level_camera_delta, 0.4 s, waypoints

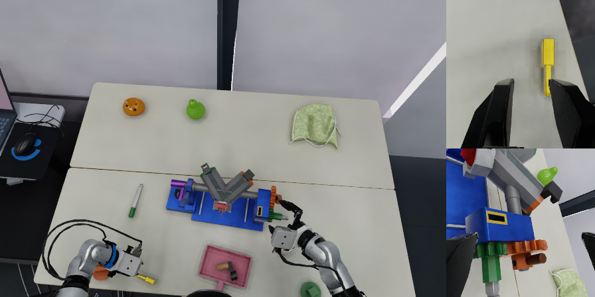R 149 887 259, -58 43 69, 26 -71 66, 81. L -253 1037 140, 52 85 -13, -34 6 -94, 27. Camera 1109, 0 88 47, 100 0 0

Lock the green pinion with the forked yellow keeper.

R508505502499504499501 L481523488496500506499
